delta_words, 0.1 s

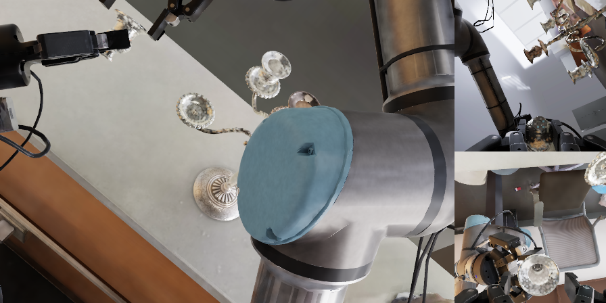R 69 516 440, -41 53 -74, 82 -15 -56, 68. L 62 538 419, 93 -27 24, 10 84 54, 34. Camera 847, 32 83 45, 93 -36 0

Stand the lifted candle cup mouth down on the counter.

R right 2 up 2 away 3 tipaway 0 close 1 L tipaway 0 close 34
